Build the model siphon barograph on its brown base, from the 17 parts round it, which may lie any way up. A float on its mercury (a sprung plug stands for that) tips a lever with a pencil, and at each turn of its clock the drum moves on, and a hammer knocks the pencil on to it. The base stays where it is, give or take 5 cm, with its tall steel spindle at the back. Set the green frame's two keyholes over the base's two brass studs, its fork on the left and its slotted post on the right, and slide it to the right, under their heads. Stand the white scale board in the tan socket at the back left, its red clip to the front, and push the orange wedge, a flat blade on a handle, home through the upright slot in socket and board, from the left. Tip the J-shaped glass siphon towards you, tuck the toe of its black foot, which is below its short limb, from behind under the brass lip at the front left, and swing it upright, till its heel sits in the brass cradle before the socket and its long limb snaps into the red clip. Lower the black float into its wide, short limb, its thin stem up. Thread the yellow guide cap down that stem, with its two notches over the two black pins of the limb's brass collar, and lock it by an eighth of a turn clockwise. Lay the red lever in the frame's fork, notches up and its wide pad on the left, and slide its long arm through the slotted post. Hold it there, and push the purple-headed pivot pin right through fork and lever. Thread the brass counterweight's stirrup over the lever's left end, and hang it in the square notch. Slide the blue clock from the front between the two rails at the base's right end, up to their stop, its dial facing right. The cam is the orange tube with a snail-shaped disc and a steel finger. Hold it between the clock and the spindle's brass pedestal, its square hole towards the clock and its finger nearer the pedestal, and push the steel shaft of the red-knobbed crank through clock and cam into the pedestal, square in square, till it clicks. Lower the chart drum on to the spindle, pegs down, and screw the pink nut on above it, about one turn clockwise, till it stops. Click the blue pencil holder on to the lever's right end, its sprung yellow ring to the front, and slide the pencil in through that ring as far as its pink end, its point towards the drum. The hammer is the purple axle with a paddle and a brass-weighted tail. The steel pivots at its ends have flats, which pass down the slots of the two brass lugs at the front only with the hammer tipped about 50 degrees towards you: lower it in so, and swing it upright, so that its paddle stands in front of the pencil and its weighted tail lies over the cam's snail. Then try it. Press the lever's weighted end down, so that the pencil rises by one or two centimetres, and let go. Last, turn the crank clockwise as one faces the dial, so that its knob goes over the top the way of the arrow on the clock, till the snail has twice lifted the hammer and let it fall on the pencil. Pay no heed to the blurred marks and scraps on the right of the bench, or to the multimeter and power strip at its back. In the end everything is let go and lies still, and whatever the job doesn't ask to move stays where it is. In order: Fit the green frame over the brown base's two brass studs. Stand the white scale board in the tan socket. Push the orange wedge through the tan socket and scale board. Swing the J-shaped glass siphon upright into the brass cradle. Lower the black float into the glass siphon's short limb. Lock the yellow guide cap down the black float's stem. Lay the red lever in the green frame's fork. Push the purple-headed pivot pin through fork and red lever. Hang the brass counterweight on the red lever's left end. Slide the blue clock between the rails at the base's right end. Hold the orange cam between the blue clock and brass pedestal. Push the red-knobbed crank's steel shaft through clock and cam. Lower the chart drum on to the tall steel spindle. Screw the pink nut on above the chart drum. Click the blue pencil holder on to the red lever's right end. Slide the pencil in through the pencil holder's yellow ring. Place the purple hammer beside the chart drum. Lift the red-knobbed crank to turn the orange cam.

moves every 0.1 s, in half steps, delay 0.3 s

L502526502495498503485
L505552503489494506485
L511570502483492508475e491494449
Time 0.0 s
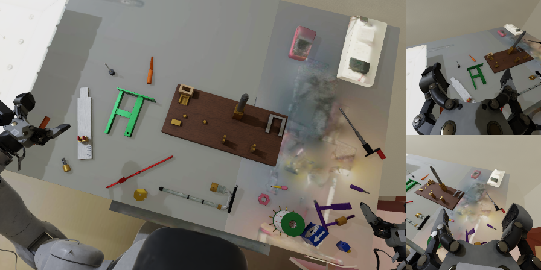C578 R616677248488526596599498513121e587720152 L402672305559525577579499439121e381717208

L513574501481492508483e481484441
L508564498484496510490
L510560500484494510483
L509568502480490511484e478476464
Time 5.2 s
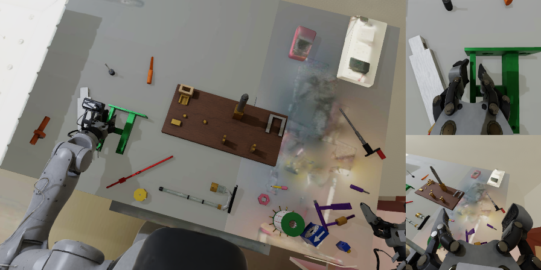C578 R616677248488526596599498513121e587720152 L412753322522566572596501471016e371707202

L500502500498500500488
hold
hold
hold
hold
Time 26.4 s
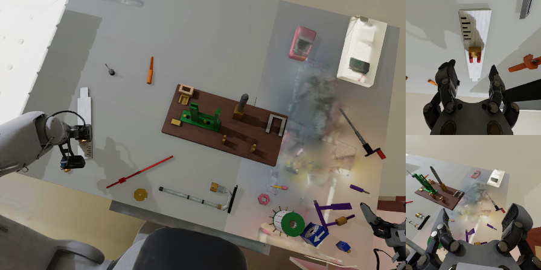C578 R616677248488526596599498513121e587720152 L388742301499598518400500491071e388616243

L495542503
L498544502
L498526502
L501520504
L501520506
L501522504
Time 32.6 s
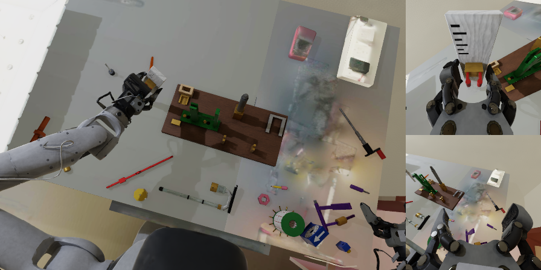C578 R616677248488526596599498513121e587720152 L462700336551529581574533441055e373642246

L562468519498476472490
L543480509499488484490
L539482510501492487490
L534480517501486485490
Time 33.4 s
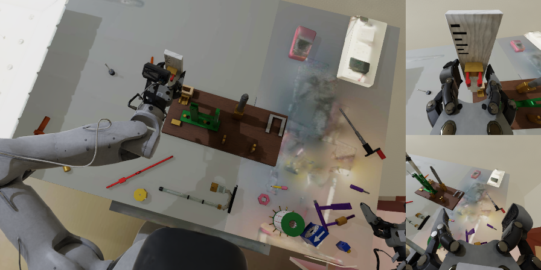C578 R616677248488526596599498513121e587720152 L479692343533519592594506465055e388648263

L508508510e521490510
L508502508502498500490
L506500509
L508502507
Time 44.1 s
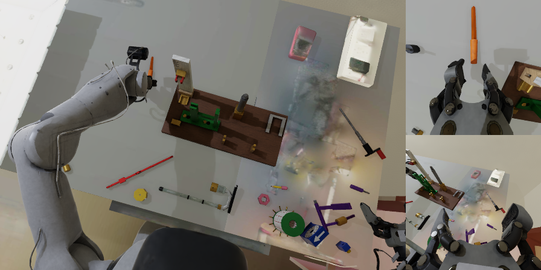C578 R616677248488526596599498513121e587720152 L446748355502591541600501493037e414644273

L504516507
L503512505
L503510505
L503510505
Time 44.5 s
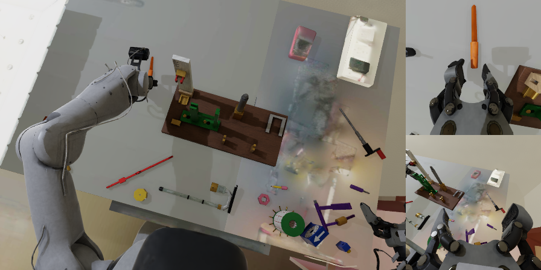C578 R616677248488526596599498513121e587720152 L446752357502591541600501493037e416647274

L503510503
L503508503
L505504503
L504502501500500498463
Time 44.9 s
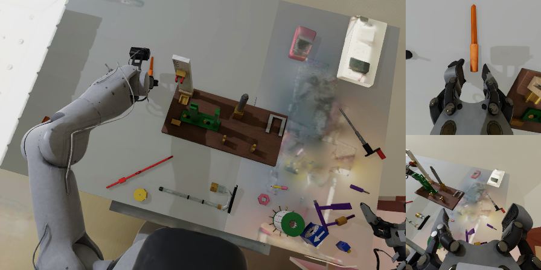C578 R616677248488526596599498513121e587720152 L446754358502591541600501493037e417650274

L504500501500500498463e492506500
L502500500500500500476
L500498500502500500484
L500498500502500500484
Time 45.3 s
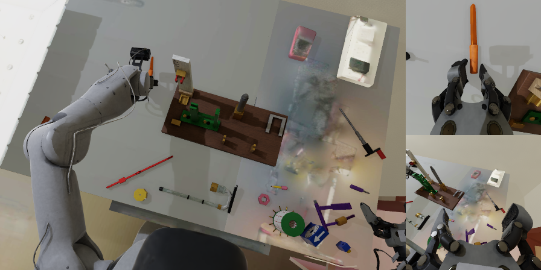C578 R616677248488526596599498513121e587720152 L447755358502591541600501492021e418651275

L500500500500500500484
hold
hold
hold
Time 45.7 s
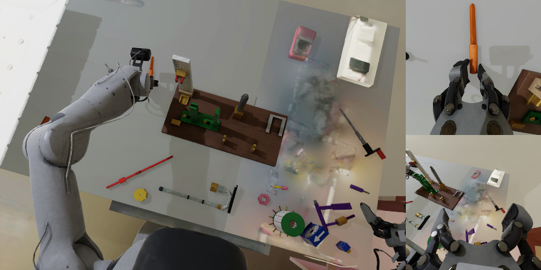C578 R616677248488526596599498513121e587720152 L447756358502591542600501492017e417651275

hold
L500474502
L500450500
L499456504509516502490
L498480502514528507490
L493496495514530509490
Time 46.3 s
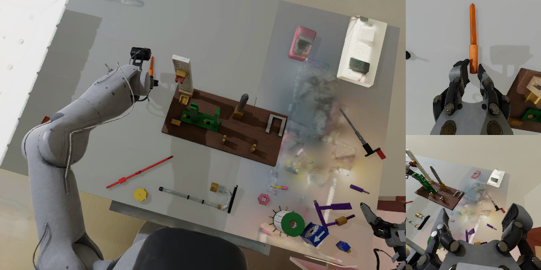C578 R616677248488526596599498513121e587720152 L447753358502591541600501492017e416650274

L495494497514532507490e474490491
L494494499514532507490e472494492
L496494501513532505490
L498494498514532507490
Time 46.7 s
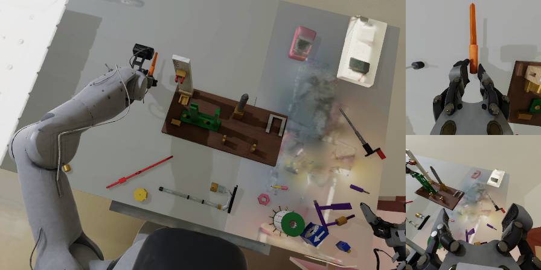C578 R616677248488526596599498513121e587720152 L448748359507587549596507473017e413645273

L492496500514530509490
L495496497512530508490
L494496499514532507490
L492496500514532507490
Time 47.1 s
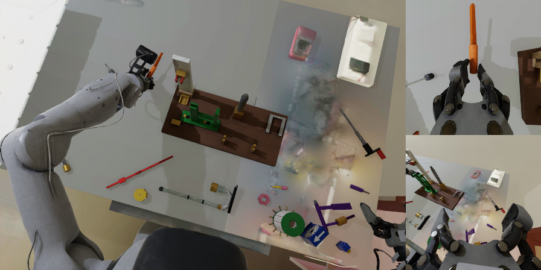C578 R616677248488526596599498513121e587720152 L448747359516582555586516452017e409643271

L491498498514530507490
L492496500514530507490e478504494
L492498500514532507490e476506495
L494496501514530507490
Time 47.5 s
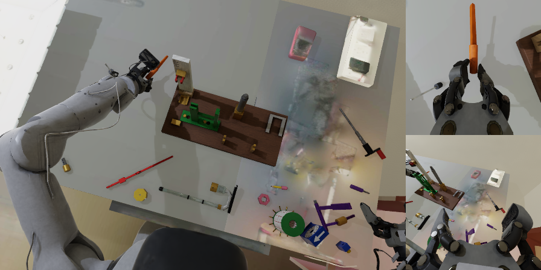C578 R616677248488526596599498513121e587720152 L448746359525577558571526435017e407642270

L492498500514530507490
L490500500514532507490
L488500503514532507490
L488502503514530507490
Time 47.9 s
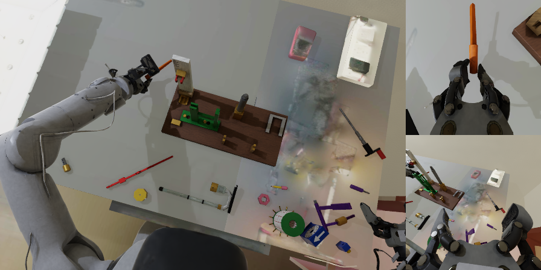C578 R616677248488526596599498513121e587720152 L448745359535573559552537423017e404643270

L486502503514530509490
L488504501514530509490e488518501
L490504502514530507490e488520501
L496504501513530505490
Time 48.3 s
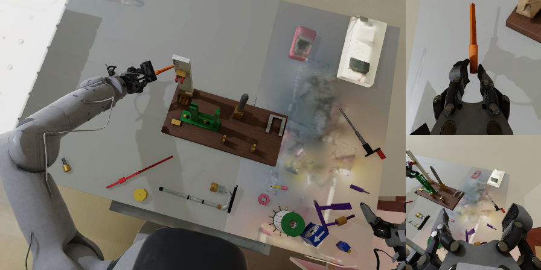C578 R616677248488526596599498513121e587720152 L447744359546568557530548418017e404644270

L498504500514532507490
L500508498514532509490
L500508500514532509490
L502508498512532508490
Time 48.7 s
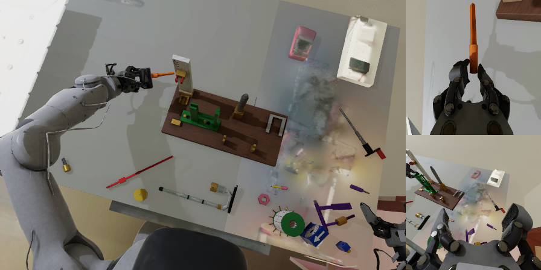C578 R616677248488526596599498513121e587720152 L446744359555565552508558419017e403648270

L500508498514532507490
L505512497510520506490
L507514496503506503490
L511512495e496508499
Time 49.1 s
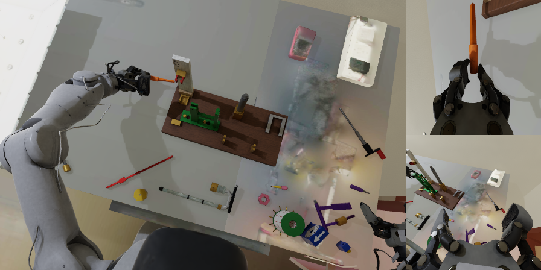C578 R616677248488526596599498513121e587720152 L447745359563563544485566426017e405652272

L509510496e494508499
L509506496500502498490
L507506494
L507506496502502500490
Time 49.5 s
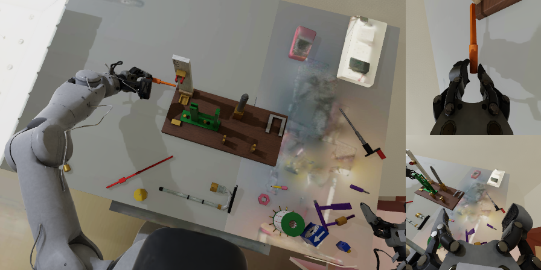C578 R616677248488526596599498513121e587720152 L449748359564564542479568429017e406654273

L510504498
L507506496
L503502497
hold
